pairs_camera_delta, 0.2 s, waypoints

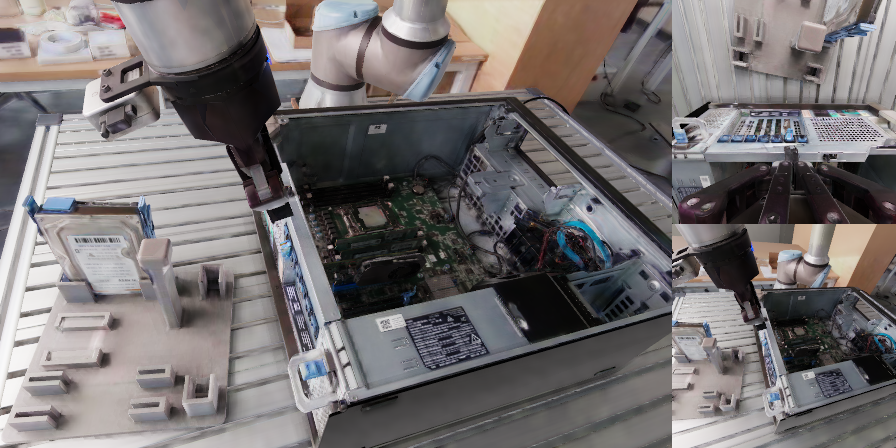R -57 -17 402, 17 60 79, -31 -73 62, 0. Camera 492, 12 -69 -72

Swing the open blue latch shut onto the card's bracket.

position x=-13 y=+2 z=-3 rotation rx=+0.5 ry=+1.4 rz=-1.1 grip=-1
